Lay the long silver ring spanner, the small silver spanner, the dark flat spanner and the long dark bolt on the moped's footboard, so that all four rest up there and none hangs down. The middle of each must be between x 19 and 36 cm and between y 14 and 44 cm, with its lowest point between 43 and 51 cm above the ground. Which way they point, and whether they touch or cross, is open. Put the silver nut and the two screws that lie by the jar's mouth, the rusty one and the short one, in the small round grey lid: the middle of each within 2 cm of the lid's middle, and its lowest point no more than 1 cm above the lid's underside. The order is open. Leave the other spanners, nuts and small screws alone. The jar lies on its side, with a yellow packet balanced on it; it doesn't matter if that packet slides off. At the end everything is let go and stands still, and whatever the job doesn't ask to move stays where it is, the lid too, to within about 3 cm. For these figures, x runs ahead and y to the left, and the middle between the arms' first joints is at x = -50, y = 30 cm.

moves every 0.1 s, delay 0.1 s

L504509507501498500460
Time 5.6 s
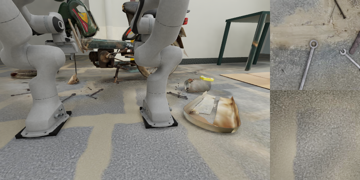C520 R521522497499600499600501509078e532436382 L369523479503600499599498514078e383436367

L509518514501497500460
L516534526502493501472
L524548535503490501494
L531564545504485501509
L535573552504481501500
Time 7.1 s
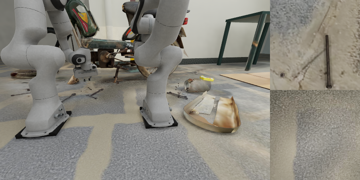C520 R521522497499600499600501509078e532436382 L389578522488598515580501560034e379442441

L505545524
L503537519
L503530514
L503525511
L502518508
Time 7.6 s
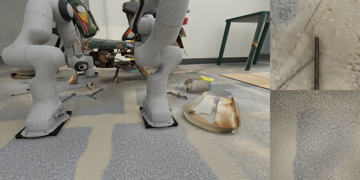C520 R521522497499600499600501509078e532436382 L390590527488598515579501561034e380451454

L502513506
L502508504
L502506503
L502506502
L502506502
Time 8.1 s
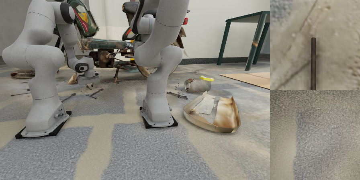C520 R521522497499600499600501509078e532436382 L390592528488598515579500561034e380453456

L502506502
L501504501
L500503501
hold
hold
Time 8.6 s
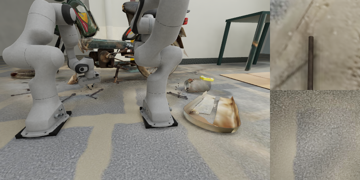C520 R521522497499600499600501509078e532436382 L390594529488598516579500561034e381454457

hold
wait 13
L500501499500501500494
L499503499500501500494
L498504499
L498506499
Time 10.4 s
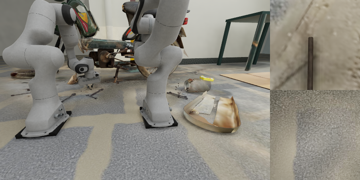C520 R521522497499600499600501509078e532436382 L390594529488598516580500560026e381455457

L498507499
L499508499
L500509499
L500509499
L501509499
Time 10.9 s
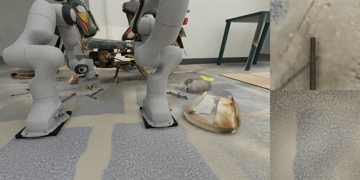C520 R521522497499600499600501509078e532436382 L389595528488598516580500560026e381455458

L500509500
L500509501
L500509501
L500509502
L501509502
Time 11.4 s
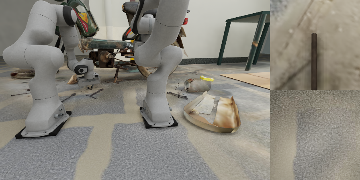C520 R521522497499600499600501509078e532436382 L389596528488598516580500560026e382456458

L501509503
L501509503
L500510504
L500510504
L500511504
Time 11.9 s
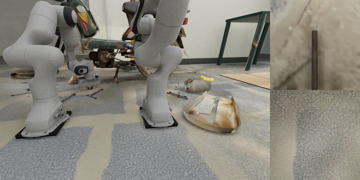C520 R521522497499600499600501509078e532436382 L389597527488598516580500560026e382456459

L500512504
L500514504
L500515504
L500500500
hold
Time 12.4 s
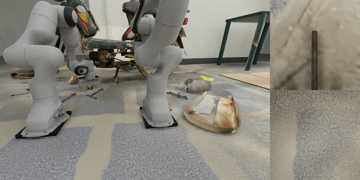C520 R521522497499600499600501509078e532436382 L390597528488598516580500560026e382456459

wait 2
L500500500500500500495
L500500500500500500495
L500500500500500500493
L500500500500500500493
L500500500500500500493
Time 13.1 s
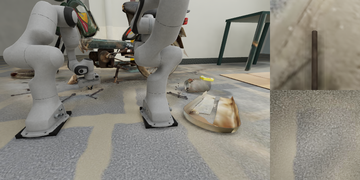C520 R521522497499600499600501509078e532436382 L389597528488598516580500560009e382456459

L500500500500500500495
L500500500500500500495
L500500500500500500495
L500500500500500500495
L500500500500500500495
L500500500500500500506
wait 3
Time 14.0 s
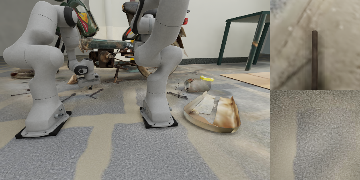C520 R521522497499600499600501509078e532436382 L390597528488598516580500560005e383456458

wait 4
L502490495
L503479491
L506460485
L509443479
L511424474
L511411470499501503500
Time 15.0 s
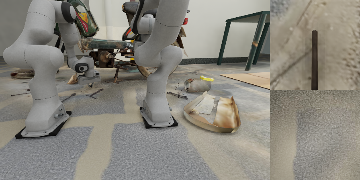C520 R521522497499600499600501509078e532436382 L394586526490598518579497561005e383449449

L512403469500501504500
L512400469500502505500
L515400473500502505500
L517402477501502505500
L520405483501502505500
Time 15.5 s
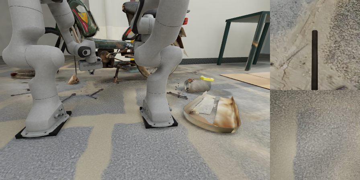C520 R521522497499600499600501509078e532436382 L402551521488597520580497560005e383434423

L523408488501502505500
L527411495500501504500
L530412503500501504500
L531413511500501504500
L532415517500501504500
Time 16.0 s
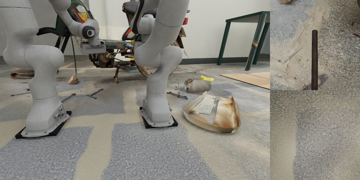C520 R521522497499600499600501509078e532436382 L413517521486596524580497559005e385430403

L531417525499501504500
L530419532499501504500
L525424544499500504500
L520429555498500504500
L510440571498500504500
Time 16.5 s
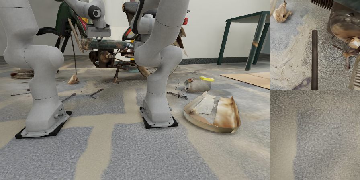C520 R521522497499600499600501509078e532436382 L424485531485595528581496558005e386431407

L501449583498500504500
L492463593497500504500
L484474599497499504500
L481489596497499503500
L481499591497499503500
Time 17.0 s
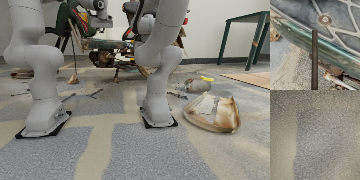C520 R521522497499600499600501509078e532436382 L422470559483594529582497557005e388438431

L486512574497499502500
L490520559497499502500
L493523540498498502500
L494521526499498503500
L493515514499498503500
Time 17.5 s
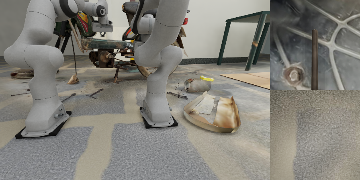C520 R521522497499600499600501509078e532436382 L419480579484595526582498557005e390451452

L493510508500499503500
L492502505501499503500
L491498505502499503500
L491497504502498503500
L491498504501498503500
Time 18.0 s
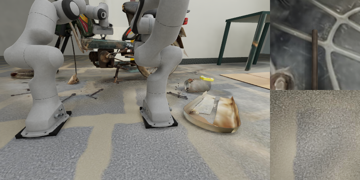C520 R521522497499600499600501509078e532436382 L419483580484595525582498557005e391453454

L491498504501498503500
L491498504501498503500
L493498503501498502500
L495498502
L497499502
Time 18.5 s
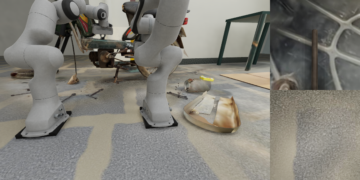C520 R521522497499600499600501509078e532436382 L417482581481595526582500558005e391453454

L498499501
hold
hold
hold
hold
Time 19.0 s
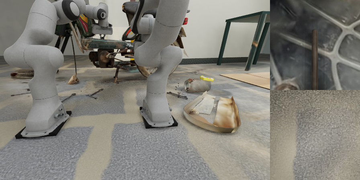C520 R521522497499600499600501509078e532436382 L417482582481595527581500559005e391453455

L501500498
L501500498
hold
hold
hold
hold
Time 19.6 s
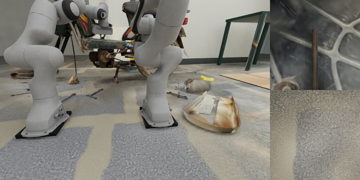C520 R521522497499600499600501509078e532436382 L417482581481595526581500559005e391453455

hold
L500498500500501500536
L500495500500501501536
L500487495500501501524
L500481491
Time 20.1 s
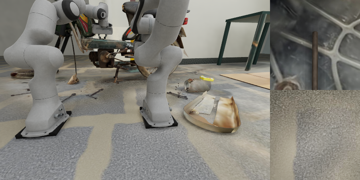C520 R521522497499600499600501509078e532436382 L417481581481595526581500559043e391452454

L500472476
L498465462
L496471440
L493481423499500501500
L488500407498492500500
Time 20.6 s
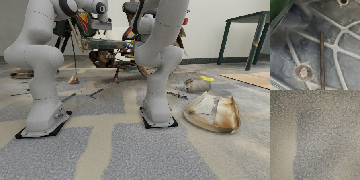C520 R521522497499600499600501509078e532436382 L418470571481595526581500558039e390446445

L484515398499485499500
L479531396500476499500
L475542396501470499500
L471552400501463498500
L469558404502459498500
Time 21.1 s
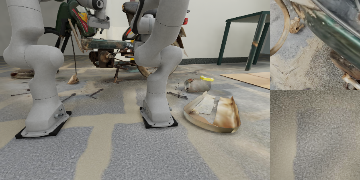C520 R521522497499600499600501509078e532436382 L416476539473595517561503579039e387433419

L466564411502455497500
L465567416503452497500
L464571422504450496500
L464572426504448496500
L463574431505447496500
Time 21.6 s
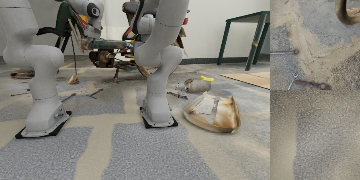C520 R521522497499600499600501509078e532436382 L407498511468595498504504600039e386430400

L463575434505446496500
L462577439505445496500
L462578441505445497500
L461579446505447497500
L460580450505448497500
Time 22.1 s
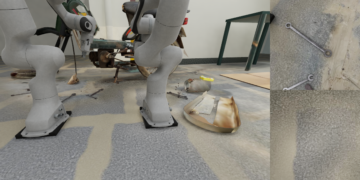C520 R521522497499600499600501509078e532436382 L395526491476595480440502580039e386430393

L458581456506451497500
L457581460506453498500
L456583467505456498500
L455584473504459497500
L457585480503467497500
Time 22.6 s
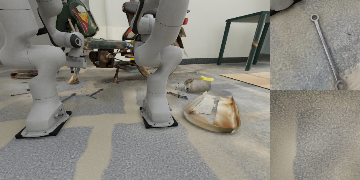C520 R521522497499600499600501509078e532436382 L379554478488596475407498536039e385430399

L459584485502474497500
L467577489501483498500
L474571491500490498500
L483560493500494498500
L488552495501496498500
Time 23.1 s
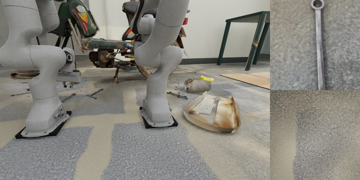C520 R521522497499600499600501509078e532436382 L367579473495596474401499517039e376433421

L491542497501497499500
L493535498501497499500
L495528498501497500500
L497523498502497500500
L498516497502497500500
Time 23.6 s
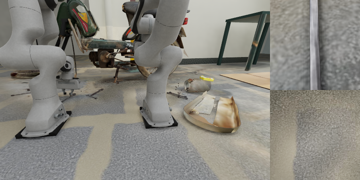C520 R521522497499600499600501509078e532436382 L365591473496596473401500516039e369439435

L499511497502498500500
L498506496
L498504496
L498503496502498500500
L498503496502498500500
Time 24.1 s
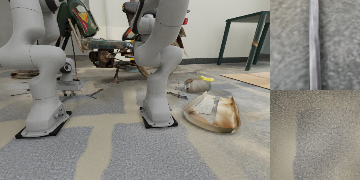C520 R521522497499600499600501509078e532436382 L365593474496596474401500515039e368441438

L499502495
L500502495
L501500495
L501500497
hold
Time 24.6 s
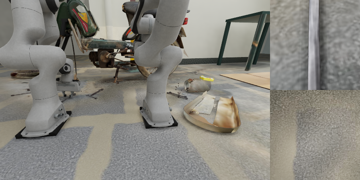C520 R521522497499600499600501509078e532436382 L365594473497597475401500514039e368441438

hold
hold
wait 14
L499502499500500500489
L498505499500500500489
L498507498
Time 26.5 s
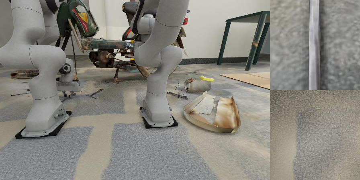C520 R521522497499600499600501509078e532436382 L365594473496597475401500514021e368441438

L498509498500499500507
L500511499
L502512499
L502512500
L502512500
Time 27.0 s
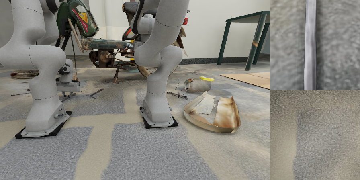C520 R521522497499600499600501509078e532436382 L364595472496597475401499514027e367441439

L502512501
L501512501
L501512502
L501512502
L501512503
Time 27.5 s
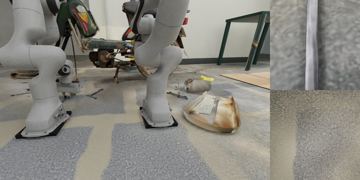C520 R521522497499600499600501509078e532436382 L364596471496597475401499514027e367442441

L501512503
L501512504
L500513504
L500513504
L500500500
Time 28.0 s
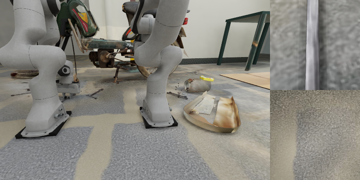C520 R521522497499600499600501509078e532436382 L364597471496597475401499514027e367443442

L500500500500500500500
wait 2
L500500500500500500495
L500500500500500500495
L500500500500500500491
L500500500500500500491
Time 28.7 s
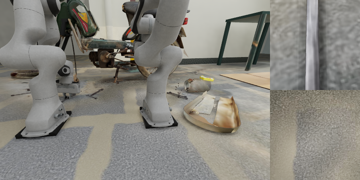C520 R521522497499600499600501509078e532436382 L364597471496597475401499514020e367443442

L500500500500500500491
L500500500500500500494
L500500500500500500495
L500500500500500500495
L500500500500500500506
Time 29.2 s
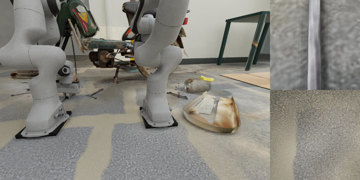C520 R521522497499600499600501509078e532436382 L364597471496597475401499514013e367443441

hold
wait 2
L501489500
L502477501
L507458503500502500500
L512442504499505500500
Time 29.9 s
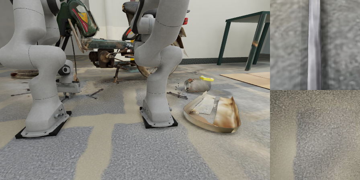C520 R521522497499600499600501509078e532436382 L365594473496597476401499514013e370440436

L522427507499514500500
L529417509498522500500
L538413510498530501500
L544413512498535501500
L549416514498539502500
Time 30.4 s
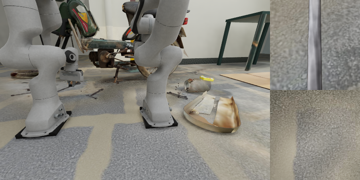C520 R521522497499600499600501509078e532436382 L376568479489597476408499539013e380431414

L551418515497542501500
L552421516497545501500
L553423517496547501500
L553424519496549502500
L553425520496551503500
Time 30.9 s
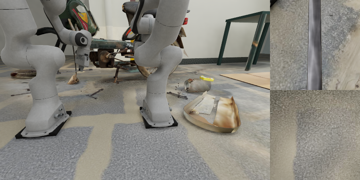C520 R521522497499600499600501509078e532436382 L397539486476596486444498583013e386430393

L552425523496553504500
L551426525496554505500
L549426529497553506500
L549427532497553506500
L547428537498552506500
